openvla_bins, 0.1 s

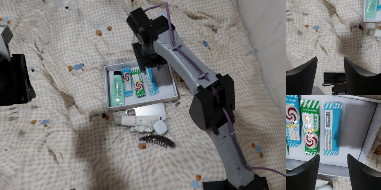R 31 -99 811, -3 14 99, 96 -27 7, 48. L -287 -4 510, -3 -15 99, 100 -7 2, 47. Camera 810, -2 -36 -93

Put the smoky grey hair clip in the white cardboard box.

131 148 118 125 121 109 141 128 128 128 128 128 128 136
